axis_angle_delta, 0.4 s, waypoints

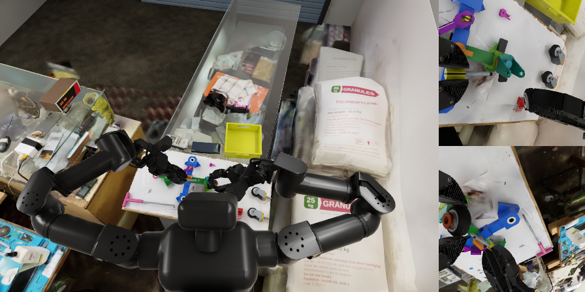R 286 -22 134, 14 67 -73, 57 54 61, 43. L 325 108 98, -18 -71 -69, -97 -1 26, 15. Camera -159 -7 1091, 55 -3 -84, -2 -100 3

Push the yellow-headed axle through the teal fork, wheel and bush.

right position: 1.4 0.4 0.5; rotation: 0.40 0.75 -0.53 17.4; gripper: 0.0
left position: 0.2 -0.7 0.3; rotation: -0.93 -0.13 0.34 0.1; gripper: 0.0
